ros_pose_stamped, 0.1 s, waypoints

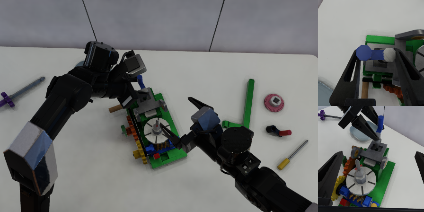R 319 -36 234, 69 68 -24, 70 -71 0, 96. L 421 63 169, 34 -63 -70, -88 -47 -1, 44. Camera 71 4 894, 38 1 -93, 3 -100 0
right_pose: {position: {x: 0.3190, y: -0.0360, z: 0.2342}, orientation: {x: -0.727, y: -0.298, z: -0.571, w: 0.236}}
right_gripper: {position: 0.0957}
left_pose: {position: {x: 0.4212, y: 0.0632, z: 0.1688}, orientation: {x: 0.788, y: -0.477, z: 0.336, w: 0.197}}
left_gripper: {position: 0.0444}

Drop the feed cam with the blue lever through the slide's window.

right_pose: {position: {x: 0.3198, y: -0.0359, z: 0.2345}, orientation: {x: -0.727, y: -0.296, z: -0.573, w: 0.235}}
right_gripper: {position: 0.0968}
left_pose: {position: {x: 0.4237, y: 0.0651, z: 0.1646}, orientation: {x: 0.789, y: -0.476, z: 0.334, w: 0.197}}
left_gripper: {position: 0.0000}
